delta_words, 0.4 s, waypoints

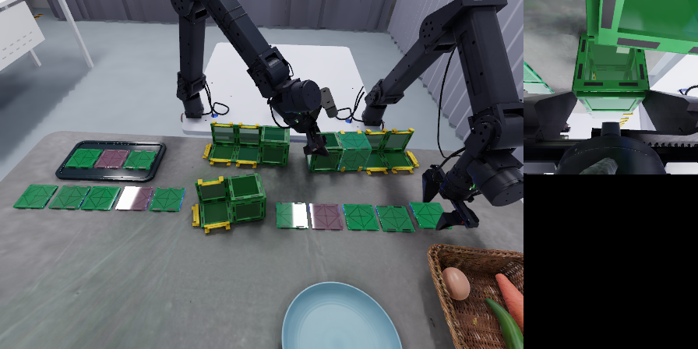R 170 482 575, 67 75 4, -6 0 100, 81. L 416 533 379, -2 100 -1, 2 1 100, 70. Camera 560, 1 73 69, 100 -1 0

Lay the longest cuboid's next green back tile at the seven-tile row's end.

R right 0 close 31 L right 3 down 13 tipaway 1 close 20
